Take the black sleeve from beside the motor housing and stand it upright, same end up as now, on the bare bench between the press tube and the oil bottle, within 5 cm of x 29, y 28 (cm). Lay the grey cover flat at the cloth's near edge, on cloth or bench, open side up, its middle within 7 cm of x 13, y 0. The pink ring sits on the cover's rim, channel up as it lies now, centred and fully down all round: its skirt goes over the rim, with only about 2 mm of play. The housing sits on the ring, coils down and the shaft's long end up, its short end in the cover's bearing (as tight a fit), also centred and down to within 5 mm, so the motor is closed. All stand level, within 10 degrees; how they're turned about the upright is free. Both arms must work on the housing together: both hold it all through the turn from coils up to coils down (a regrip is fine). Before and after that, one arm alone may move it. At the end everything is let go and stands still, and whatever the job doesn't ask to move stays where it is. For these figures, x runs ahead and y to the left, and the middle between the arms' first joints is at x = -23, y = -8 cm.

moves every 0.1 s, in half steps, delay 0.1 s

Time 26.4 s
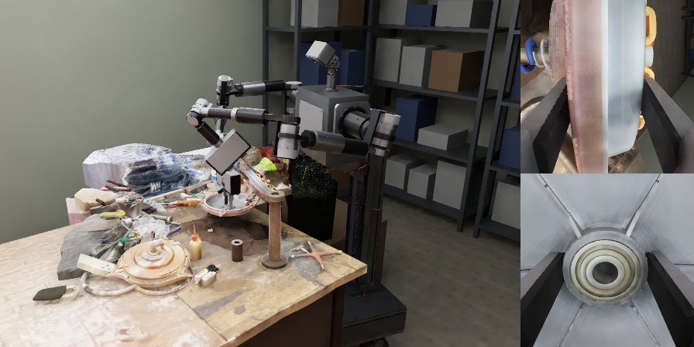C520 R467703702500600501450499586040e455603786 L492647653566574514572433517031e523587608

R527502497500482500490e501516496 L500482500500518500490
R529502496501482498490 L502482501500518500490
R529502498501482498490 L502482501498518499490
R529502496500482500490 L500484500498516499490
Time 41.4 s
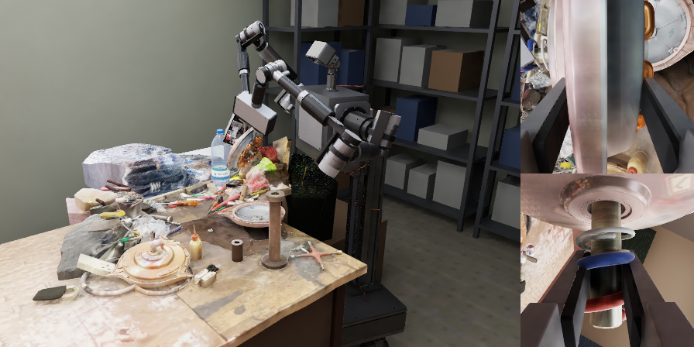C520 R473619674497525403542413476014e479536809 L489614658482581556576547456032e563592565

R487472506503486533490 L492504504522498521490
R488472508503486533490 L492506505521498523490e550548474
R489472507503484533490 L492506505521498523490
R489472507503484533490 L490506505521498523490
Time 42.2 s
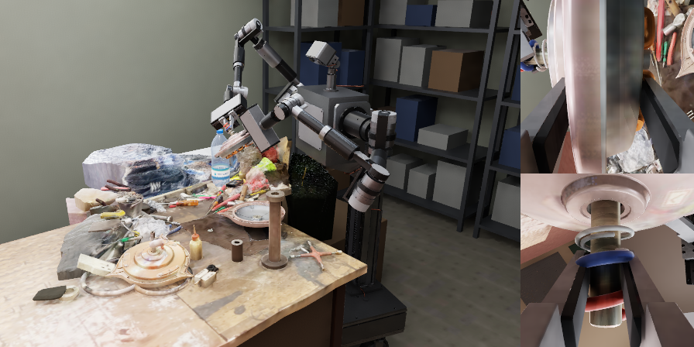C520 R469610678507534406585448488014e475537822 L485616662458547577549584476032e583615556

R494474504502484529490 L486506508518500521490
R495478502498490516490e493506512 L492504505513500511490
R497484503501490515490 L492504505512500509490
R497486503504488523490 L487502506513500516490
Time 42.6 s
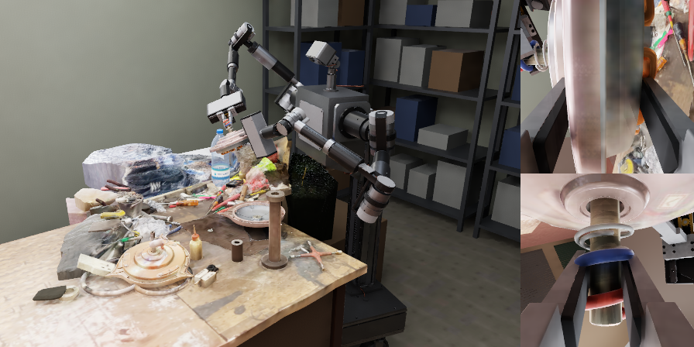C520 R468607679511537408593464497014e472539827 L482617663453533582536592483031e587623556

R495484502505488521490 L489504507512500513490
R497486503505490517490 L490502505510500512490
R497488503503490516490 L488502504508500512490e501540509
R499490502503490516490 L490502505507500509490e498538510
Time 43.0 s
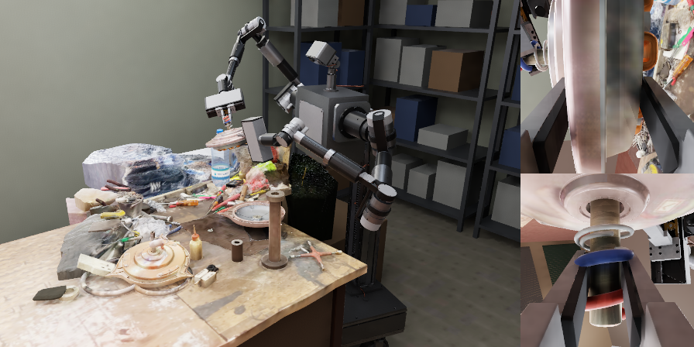C520 R468605680514542410597477505014e482531821 L480617665451522584524596489031e589630557

R497490503503492514490 L490500505507500509490
R499490502501494509490 L493500502506500507490
R498492499501496509490 L493500502507500505490
R500492500501494509490 L491498501506500507490
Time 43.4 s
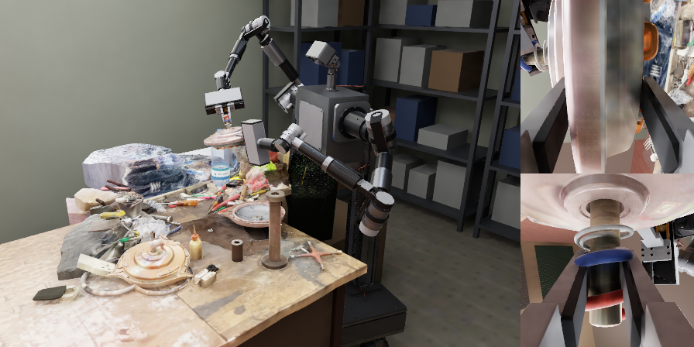C520 R468604680515545412598484509014e486528819 L479617666450516585517598492031e588636559

R500492500501494509490 L493498502506500507490
R499492502502496507490 L493498502505498504490
R499492502502496507490 L493498502505498504490
R500492500500496506490 L495498502505500504490
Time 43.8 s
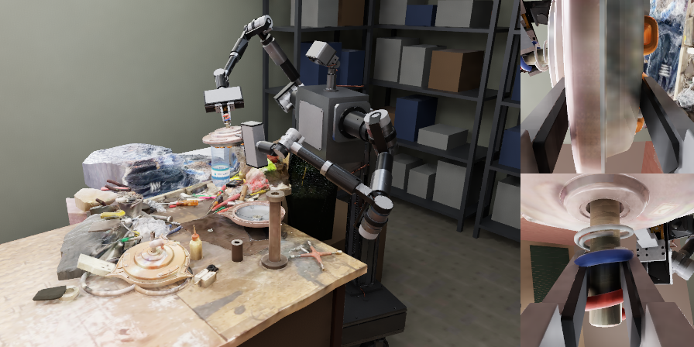C520 R468603681516547413599489512014e488527818 L478617666450512586512599494031e588639560

R501492498500496506490 L494498500
R500492500502496505490 L494498500506500502490
R500492500502496507490 L494498500505500504490e497522509
R500496500 L496498500
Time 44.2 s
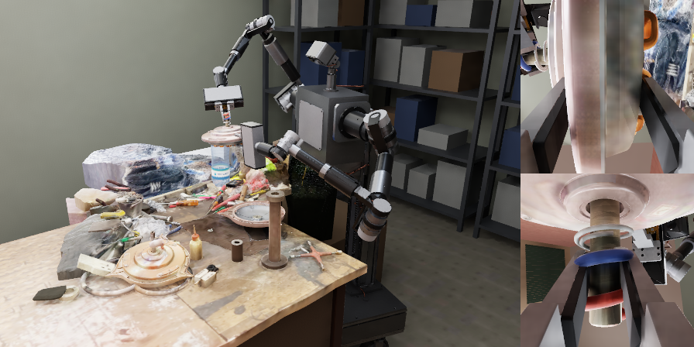C520 R468602681517549414599493515014e490525816 L477618667450508586508600496031e587642561

R500494500499498504490 L496498500504498501490
R500492500500496506490 L494498500505498504490
R500494500500496504490 L494498500
R500494500500496504490 L494498500504500501490
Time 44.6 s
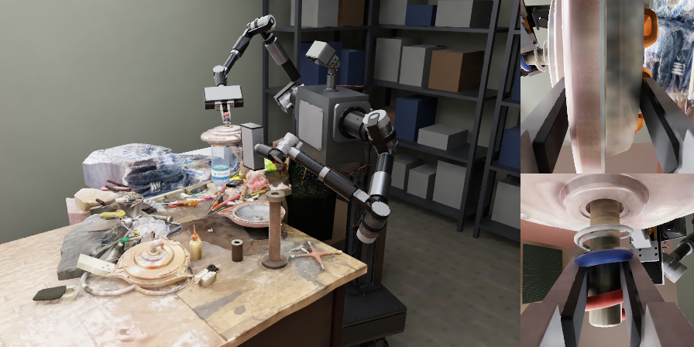C520 R467602681517550415598496517014e491525816 L476618667450506586505600496032e587645562

R500492500502496507490 L494498500505500504490
R500494500500496506490 L494498500
R501494498 L496498499
R501494498 L496498499
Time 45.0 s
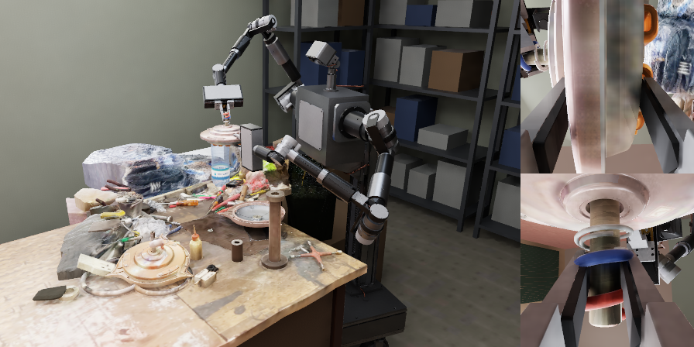C520 R467602682517551416598499520014e492524815 L476618668450504587502600497032e586647563

R501496498 L496496499
R501496498 L499496497
R501496498 L499498497
R503494499 L496498499
R503494499
R500496500
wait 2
L501500498503500499526
L501500498503500499526
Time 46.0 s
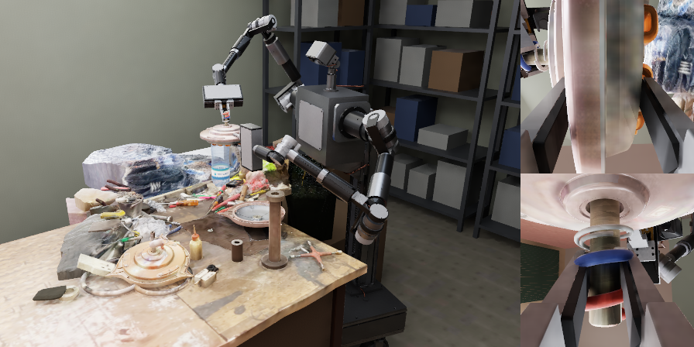C520 R468601682517551416598501521014e492524815 L475617667450503586504600499042e586647563

L499498497499500502514
hold
hold
hold
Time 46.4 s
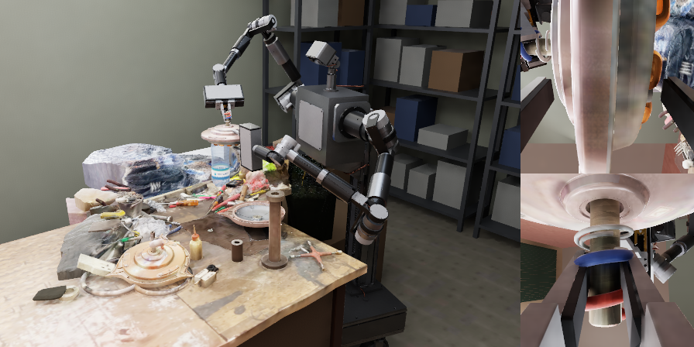C520 R468601681518551416598500521014e492524815 L475617667450502586503600499057e587647563

hold
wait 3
L517502466e530502494
L553500402e587504485
L561496393e597502485
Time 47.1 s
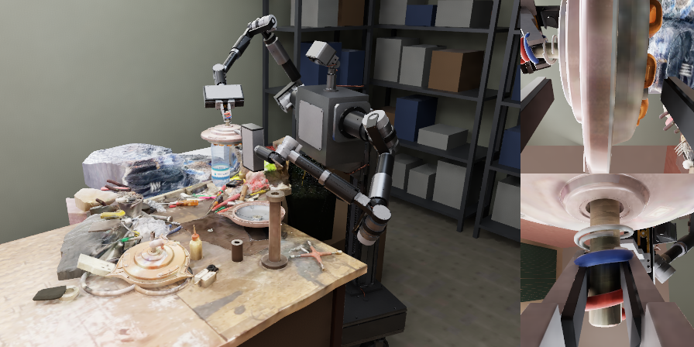C520 R468601681518551416598500521014e492524815 L481616658451502587503600499057e591648563

L528496447e550500493
L502500488
hold
hold
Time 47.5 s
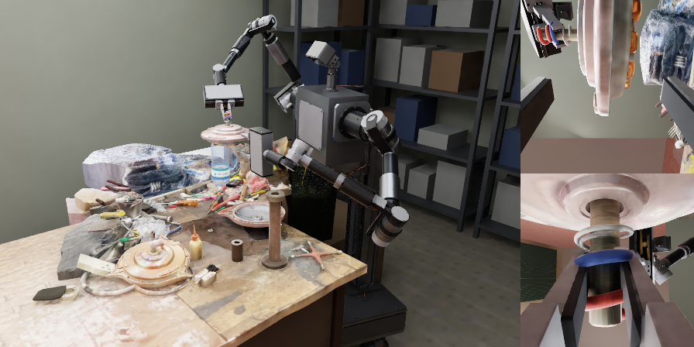C520 R468601681518551416598500521014e490526814 L484616651449502586503600500057e601648561

hold
R500520500502498501490e492506493
R505576504506488502490e461528479
R515642510510474502490e423558465
R534696519512466502490e399590456
R559722530508460501490e391614455
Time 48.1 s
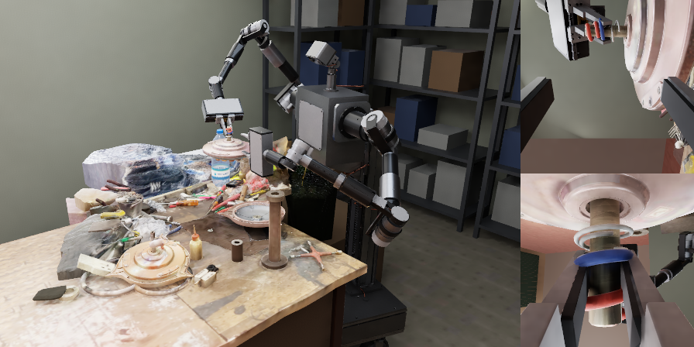C520 R470622683528555421594502534014e481534810 L484616651449502586503600500057e601648561

R582724543506456496490e395632455
R601708550503456493490e408638460
R605674552496460492490e429632467
R590626544495470492490e451606477
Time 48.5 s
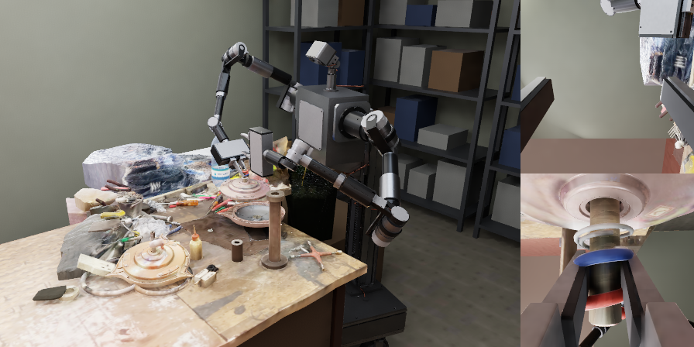C520 R490671694554555437575500566014e461561802 L484616651449502586503600500057e601648561

R562574527498482495490e473566488
R526526510499492497490e491526495
R507502503
R504500500
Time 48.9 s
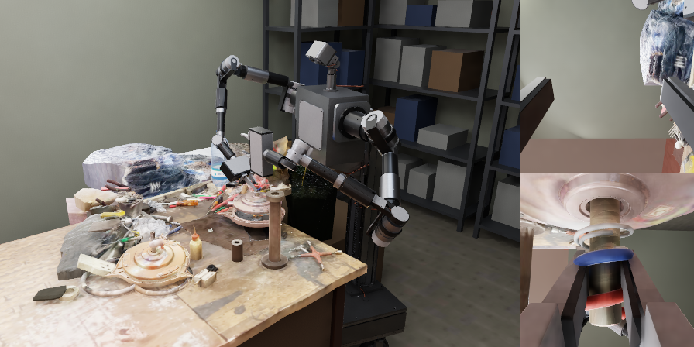C520 R497680697560553441570501572014e456572799 L484616651449502586503600500057e601648561

R506500500
R506500502
R504500501
hold
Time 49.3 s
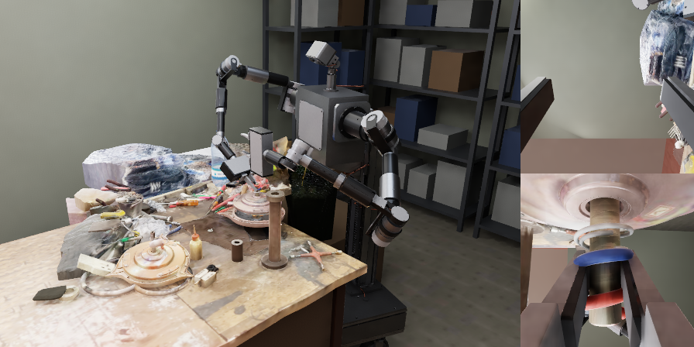C520 R498680697561553441570500572014e455573799 L484616651449502586503600500057e601648561

hold
R500508500
R499514502
R499510502
R499510502
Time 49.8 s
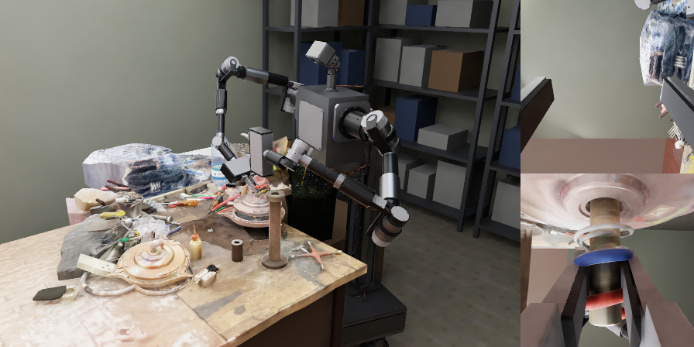C520 R498682698561553441570499572014e455574799 L484616651449502586503600500057e601648561

R498512499501500498490
R498512499
R497512501e492518505
R499508502e493514508
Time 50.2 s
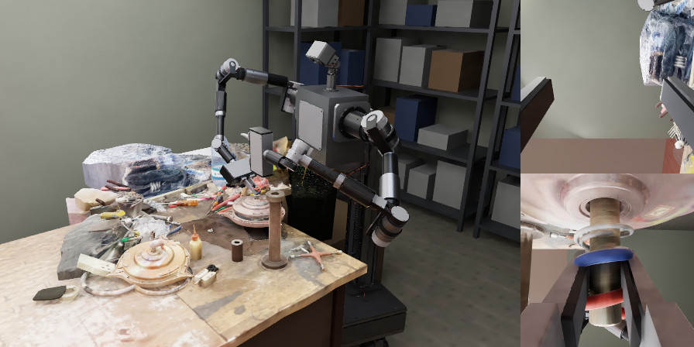C520 R497685698561553441569499572014e454576799 L484616651449502586503600500057e601648561

R500506500
R501508498
R500508500
R500508500
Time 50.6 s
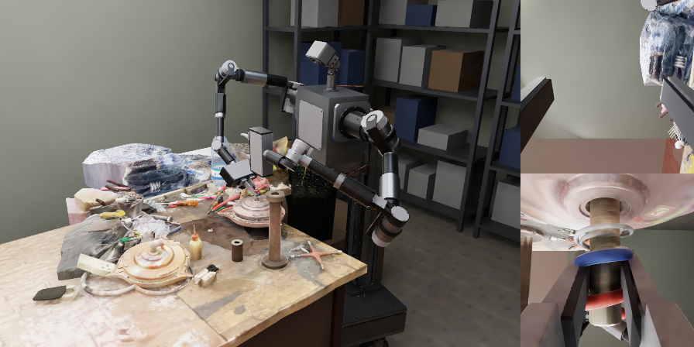C520 R497686698561553441570499572014e453578799 L484616651449502586503600500057e601648561

R500508500
R500506500
R500506500
R500506500
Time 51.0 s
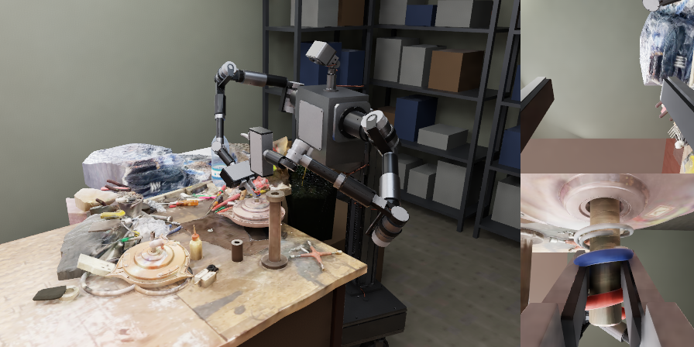C520 R497688698561553441570499572014e453580799 L484616651449502586503600500057e601648561

R500504500
R500504500
R500504500e493512506
R502506501e493512508
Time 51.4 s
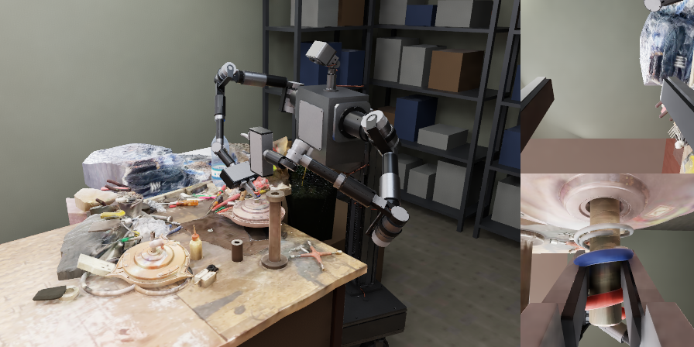C520 R497689698561553441569500572014e453581799 L484616651449502586503600500057e601648561

R500504500
R500504500
R500506500
R500506500
